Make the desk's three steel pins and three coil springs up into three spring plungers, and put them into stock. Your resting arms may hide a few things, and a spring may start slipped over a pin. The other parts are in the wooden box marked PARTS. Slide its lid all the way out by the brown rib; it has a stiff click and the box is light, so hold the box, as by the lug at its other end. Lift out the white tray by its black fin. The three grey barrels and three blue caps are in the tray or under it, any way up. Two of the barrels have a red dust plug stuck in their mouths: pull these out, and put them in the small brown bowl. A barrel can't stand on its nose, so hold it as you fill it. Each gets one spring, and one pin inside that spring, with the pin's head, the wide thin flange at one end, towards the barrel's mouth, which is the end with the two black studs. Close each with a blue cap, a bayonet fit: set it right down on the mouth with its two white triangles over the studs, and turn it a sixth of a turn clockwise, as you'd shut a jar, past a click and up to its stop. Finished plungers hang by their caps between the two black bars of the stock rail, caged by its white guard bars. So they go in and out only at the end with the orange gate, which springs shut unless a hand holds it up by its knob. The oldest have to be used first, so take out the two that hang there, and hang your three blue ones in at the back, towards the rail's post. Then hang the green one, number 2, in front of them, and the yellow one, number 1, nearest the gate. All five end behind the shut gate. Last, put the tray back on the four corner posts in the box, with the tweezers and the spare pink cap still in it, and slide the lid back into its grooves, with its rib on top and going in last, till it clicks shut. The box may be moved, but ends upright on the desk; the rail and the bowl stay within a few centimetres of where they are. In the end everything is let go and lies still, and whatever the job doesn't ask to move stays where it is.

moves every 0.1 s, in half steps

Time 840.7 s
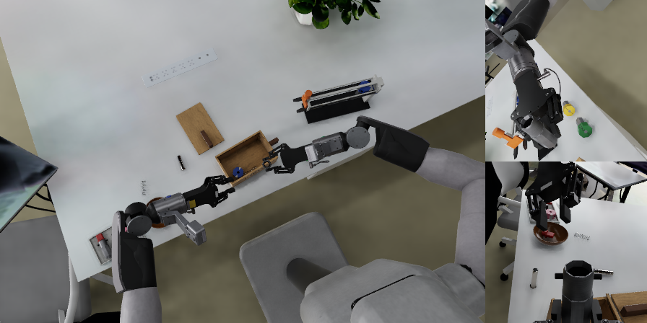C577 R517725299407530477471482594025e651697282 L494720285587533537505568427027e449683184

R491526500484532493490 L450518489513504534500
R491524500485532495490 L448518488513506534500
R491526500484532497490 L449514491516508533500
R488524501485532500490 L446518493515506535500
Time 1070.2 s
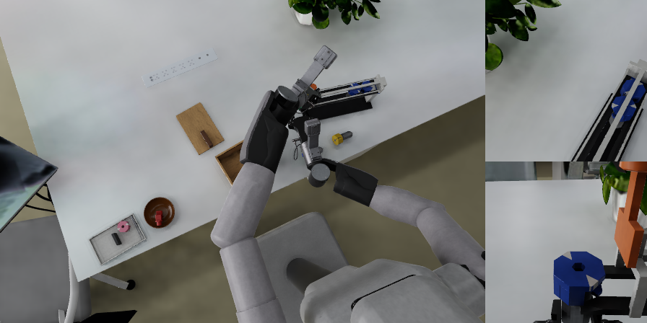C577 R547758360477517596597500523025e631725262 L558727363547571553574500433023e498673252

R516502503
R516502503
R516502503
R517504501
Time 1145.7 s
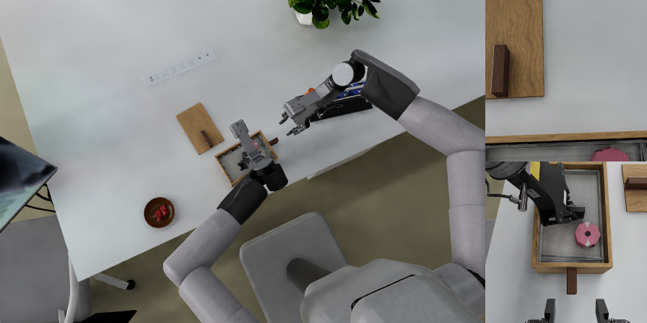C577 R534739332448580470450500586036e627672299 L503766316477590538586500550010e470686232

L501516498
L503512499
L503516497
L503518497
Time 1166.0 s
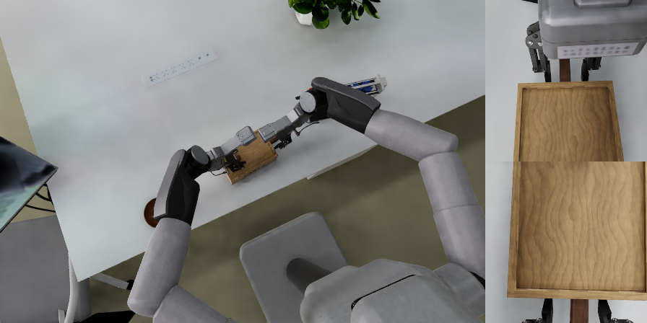C577 R527767329464591479450500586041e610677298 L499758314545585527549501413042e457668222

R516462509 L481466485
R523438517 L468440483
R527424519 L464424482
R528418521 L463416484
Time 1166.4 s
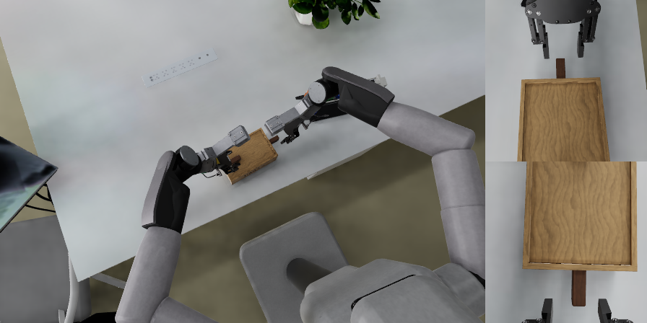C577 R532754331464591478450501586041e617671300 L493745310546585526549500413042e454662216

R528418521 L465416484
R516450514 L477452492
R504482506 L489486500e495504491
L498504495e497510497
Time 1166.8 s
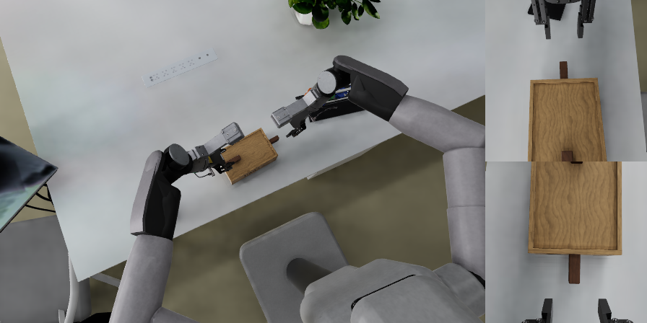C577 R535746334463591479450500586041e620667300 L490736309545585527549501413042e452658212

L500506496
L497506497
L499506497
L499506497
L499506497
L499506497
L497506497
L499504497
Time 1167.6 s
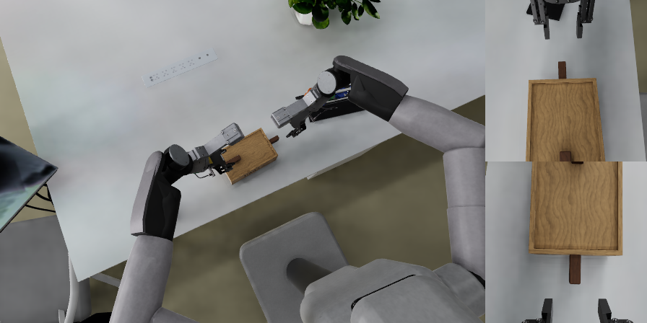C577 R535746334463591479450500586041e621667300 L490736308546585526549501413042e452659212

hold
hold
hold
hold
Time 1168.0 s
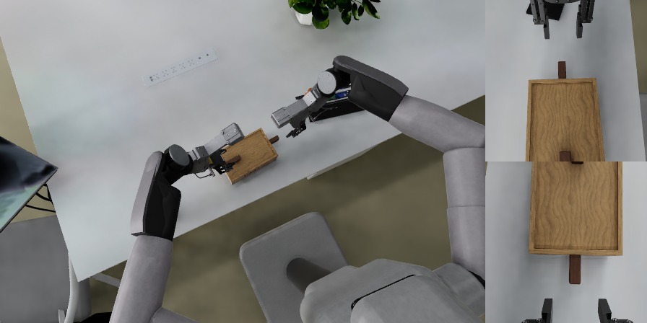C577 R535746334463591479450500586041e621667300 L490736308546585526549501413042e452659212

hold
hold
hold
hold
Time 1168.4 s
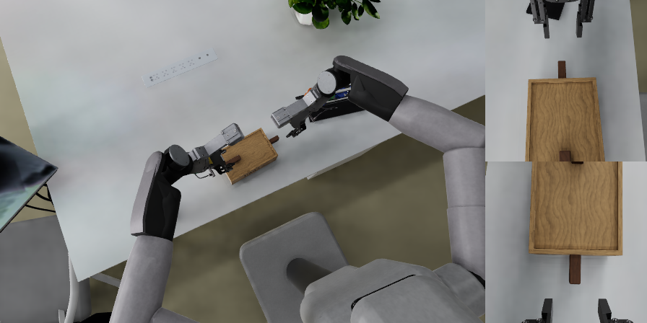C577 R535746334463591479450500586041e621667300 L490736308545585526549501413042e452659212

hold
hold
hold
hold
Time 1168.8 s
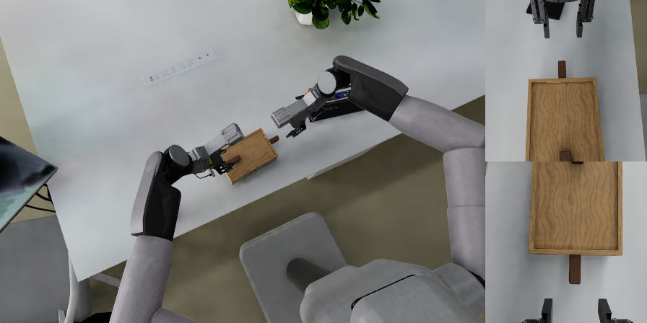C577 R535746334463591479450500586041e621667300 L490736308545585526549501413042e452659212

done
